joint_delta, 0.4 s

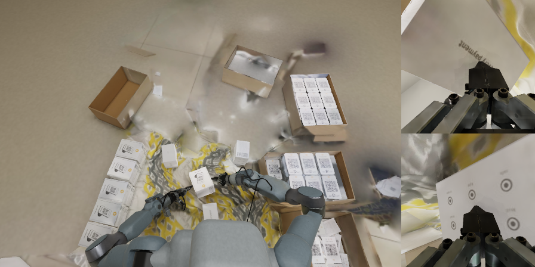R joints -11 54 -75 71 -113 0 23, 416 6 115, 13 77 -63, -86 40 32, 0. L joints 70 -43 13 -80 99 -5 -24, 362 137 110, 55 -70 -46, 16 63 -76, 0. Camera 76 53 1488, 44 3 -90, 5 -100 -1

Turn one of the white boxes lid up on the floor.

R504559439420294333488500 L468462547577675645476500
